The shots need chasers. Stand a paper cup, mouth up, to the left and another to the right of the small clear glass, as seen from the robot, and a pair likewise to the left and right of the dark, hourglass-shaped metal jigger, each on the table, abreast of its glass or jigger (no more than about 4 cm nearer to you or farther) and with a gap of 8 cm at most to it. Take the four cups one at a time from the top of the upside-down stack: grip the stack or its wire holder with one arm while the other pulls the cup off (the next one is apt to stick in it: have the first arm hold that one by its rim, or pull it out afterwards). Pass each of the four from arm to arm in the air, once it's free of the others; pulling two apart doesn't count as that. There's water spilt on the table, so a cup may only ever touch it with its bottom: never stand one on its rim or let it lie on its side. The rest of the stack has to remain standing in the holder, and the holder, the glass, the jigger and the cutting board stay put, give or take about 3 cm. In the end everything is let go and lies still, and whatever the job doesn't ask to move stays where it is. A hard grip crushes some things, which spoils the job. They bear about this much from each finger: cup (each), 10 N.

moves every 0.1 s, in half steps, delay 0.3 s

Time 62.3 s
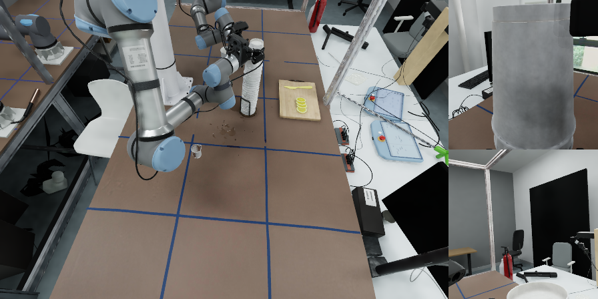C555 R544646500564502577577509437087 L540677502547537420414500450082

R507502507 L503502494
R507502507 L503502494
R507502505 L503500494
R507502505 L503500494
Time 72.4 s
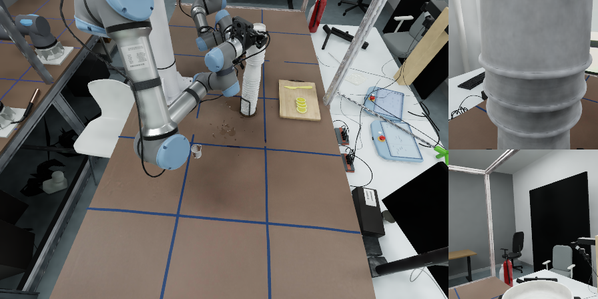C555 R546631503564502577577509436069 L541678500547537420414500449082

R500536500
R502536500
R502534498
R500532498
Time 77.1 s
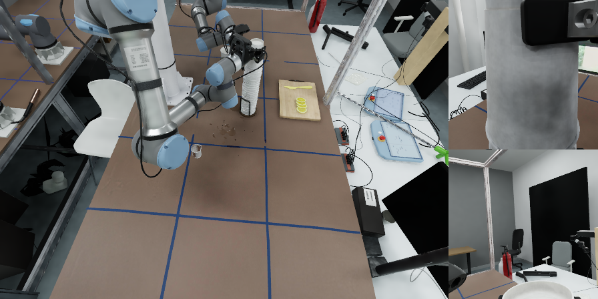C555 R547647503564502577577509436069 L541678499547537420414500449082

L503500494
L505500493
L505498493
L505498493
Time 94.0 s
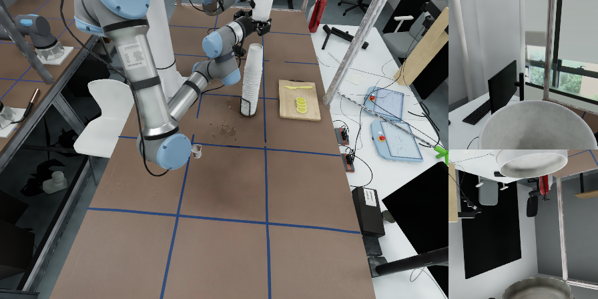C555 R546616502564502577424491564087 L545604495547535419414500449082

R433804416453498524500
R443730431464498519500
R422754411458496519500
R437686431470496514500
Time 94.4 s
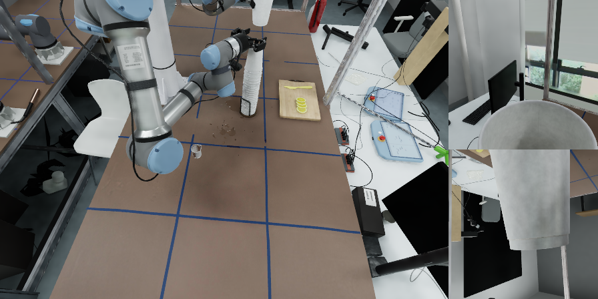C555 R543638498564514576424493565087 L545604495547535419414500449082

R439664433471496512500
R458610453481498508500
R472570469487498506500
R484540482492500503500
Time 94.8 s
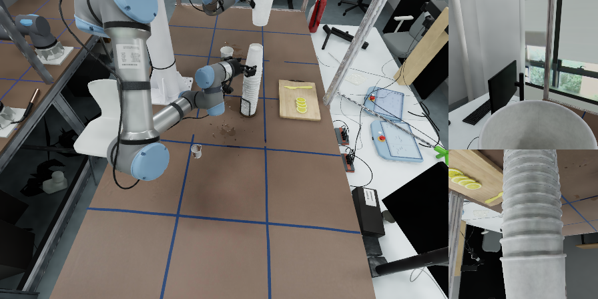C555 R535666489561531573424498565087 L545604495547535419414500449082

R493520491
R498512496
R500506498
R500504498
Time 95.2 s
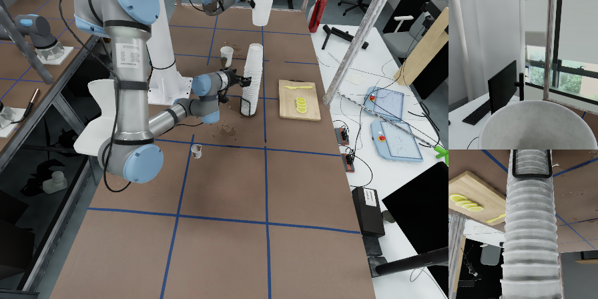C555 R531677484559537571423500564087 L545604495547535419414500449082

hold
hold
hold
hold
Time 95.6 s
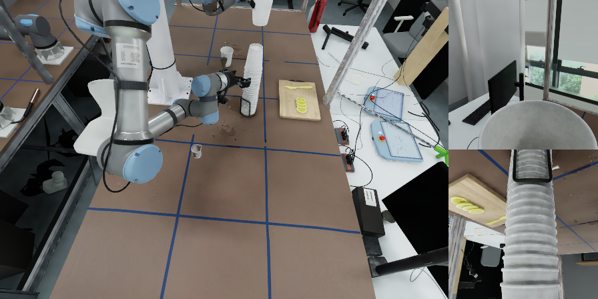C555 R531678484560538571423500564087 L545604495547535419414500449082

hold
L499510504500498500500
L488532520500492500500
L475564541498486500500
L457596572496478501500
L440618598496470499500
L429624620496466499500
L424614631498466498500
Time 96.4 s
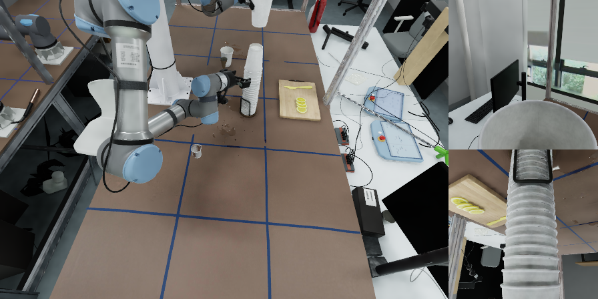C555 R531678484560538571423500564087 L544607497550535420415500447082

L428596628498470498500
L443570604500476498500
L461544573500484498500
L475524543500490498500
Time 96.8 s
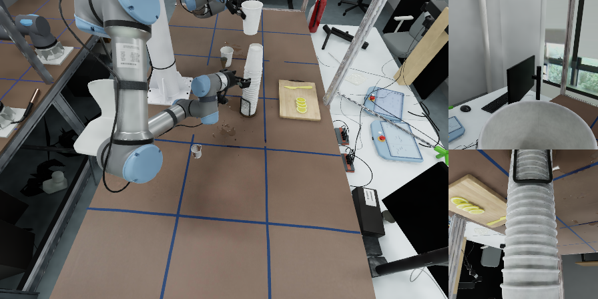C555 R531678484560538571423500564087 L536622509560533427423500436082

L487510524
L494504513
L497502506
L499500504
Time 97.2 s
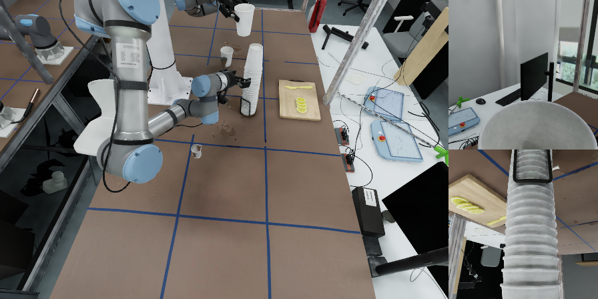C555 R531678484560538571423500564087 L531628519566532432428500430082

hold
hold
hold
hold
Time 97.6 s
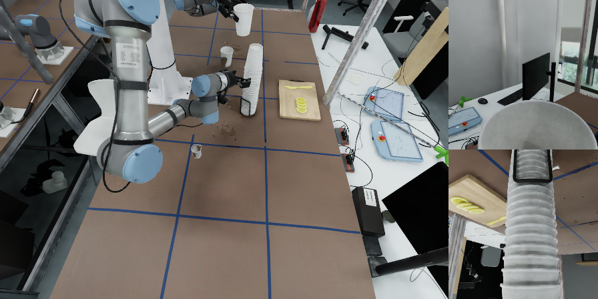C555 R531678484560538571423500564087 L530629521567532433429500430082

hold
L501526496500498502500
L505592495501488506500
L504692499502476512500
L492804517504462516500
L488768520504466514500
L486704520503474510500
L466750549505470507500
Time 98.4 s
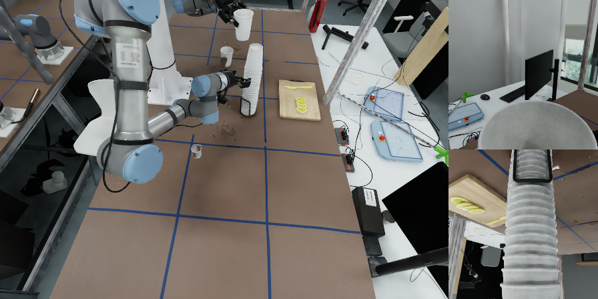C555 R531678484560538571423500564087 L531638520569534436432499427082

L437814589505464505500
L442772584504470503500
L452708571502478502500
L432728603504476498500
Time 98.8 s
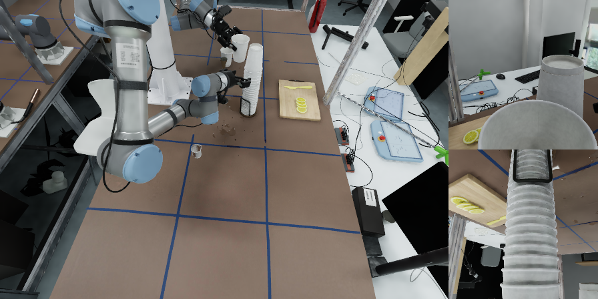C555 R531678484560538571423500564087 L529669523575538446442497418082

L412746636503474496500
L423706621503478496500
L416700636501478494500
L432654617501484494500
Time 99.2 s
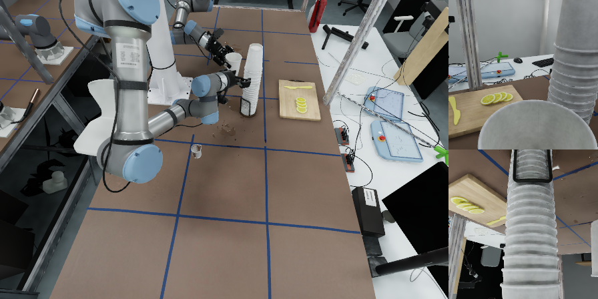C555 R531678484560538571423500564087 L522700533580540456452498412082

L451606587501488496500
L469566556501492496500
L482536533
L492518515
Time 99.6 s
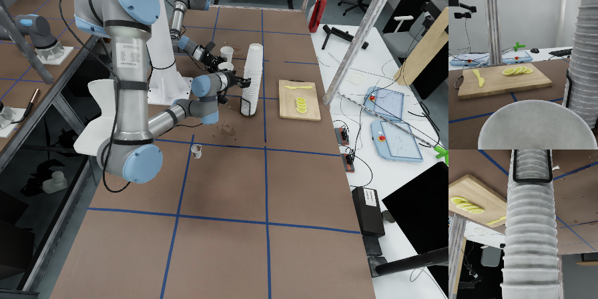C555 R531678484560538571423500564087 L512724548585538463461499408082

L495510509
L499506504
L500504502
hold
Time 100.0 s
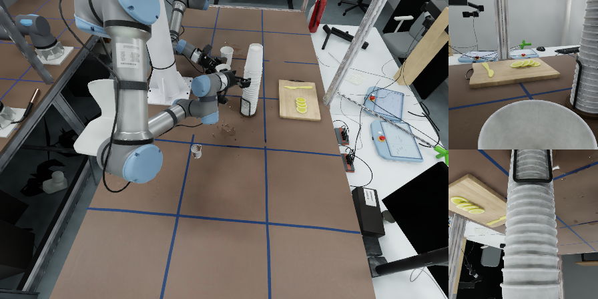C555 R531678484560538571423500564087 L509730554586537466463500407082

hold
hold
hold
hold
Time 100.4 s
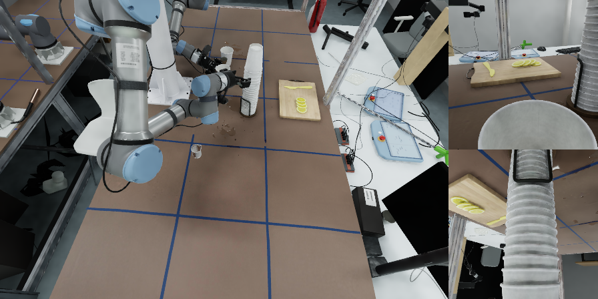C555 R531678484560538571423500564087 L509731554586537466463501407082

R500500500516508518500 L502504498
R500500500531518534500 L502508498
R500500500541524549500 L504514499
R502500500547528554500 L504516499
R502500500538522544500 L502514502
R502500500545530555500 L502514502
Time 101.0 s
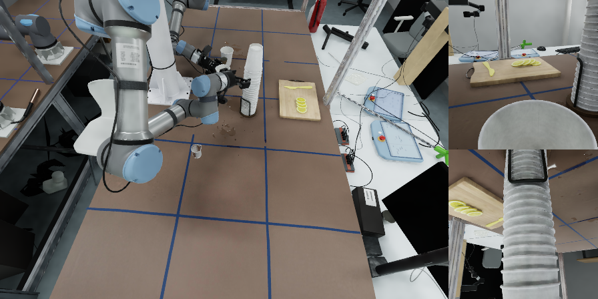C555 R531678484559538571426492566087 L509731554586537466463500407082

R500500500552534564500 L502512502
R500500500559538571500 L502512500
R500498500567542580500 L502512500
R500498500569544582500 L500512500
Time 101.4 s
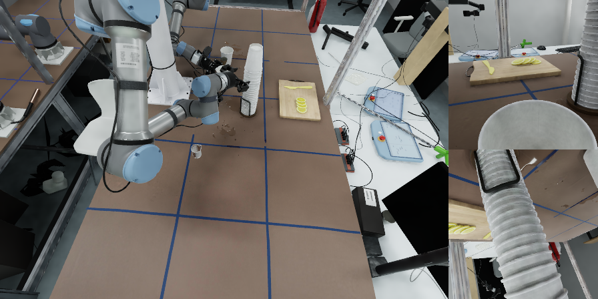C555 R531678484559537571438465570087 L509733554586537466463500407082

R500498500569544582500 L500512500
R500498502555534566500 L500508500
R500498502557534565500 L500508500
R500498502557536569500 L500508502
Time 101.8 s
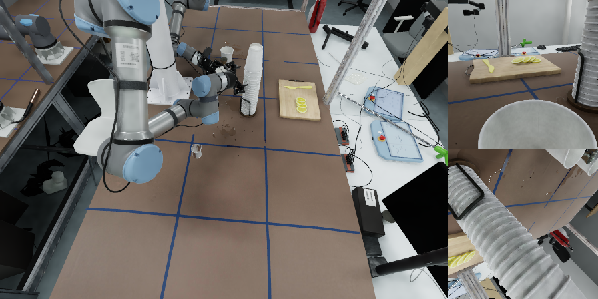C555 R531678484559538571467431564087 L509734554586537466463500407082

R500498500564540575500 L500508502
R502500500550532560500 L500506502
R502500500554534564500 L500506500
R502500500557536567500 L502506500
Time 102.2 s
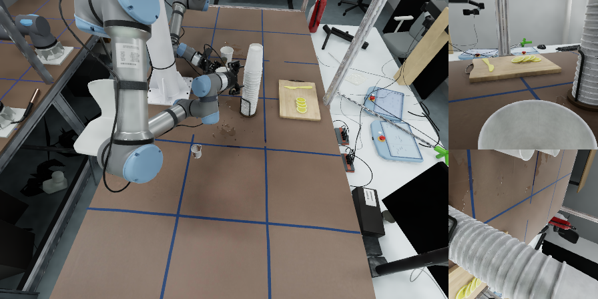C555 R531678484559538571499412547087 L509735554586537466463500407082

R502500500562540575500 L502506500
R502498500550532560500 L502506500
R502498500562538575500 L500506500
R500500500574546587500 L500506500
